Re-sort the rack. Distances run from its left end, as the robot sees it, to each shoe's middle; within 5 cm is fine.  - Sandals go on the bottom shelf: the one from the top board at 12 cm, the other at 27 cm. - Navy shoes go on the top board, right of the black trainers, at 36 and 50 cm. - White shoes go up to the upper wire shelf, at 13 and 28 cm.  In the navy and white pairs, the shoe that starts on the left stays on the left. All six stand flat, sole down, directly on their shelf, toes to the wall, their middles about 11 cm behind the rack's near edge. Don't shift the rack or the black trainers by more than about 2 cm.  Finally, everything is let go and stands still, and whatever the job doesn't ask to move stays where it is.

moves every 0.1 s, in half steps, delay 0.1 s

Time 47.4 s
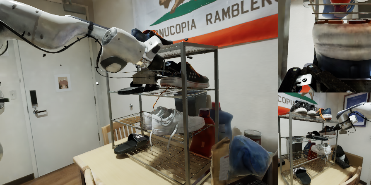C506 R543504430575543551443502582082e390464365

R486484490
R486484490
R486484490
R486484490
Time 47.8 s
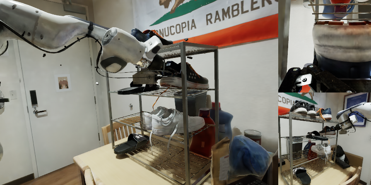C506 R543504430575543551443502582082e390464365

R462480475506502499490
R438478460506502497490
R416478449507500495490
R401480446507498493490
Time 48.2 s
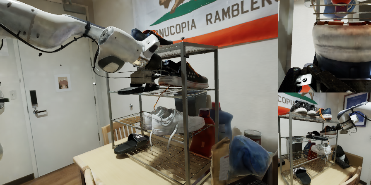C506 R540502427576542550444502583082e388463360

R395480442507496493490
R393482443505496491490
R393482443505494491490
R395484442505496489490
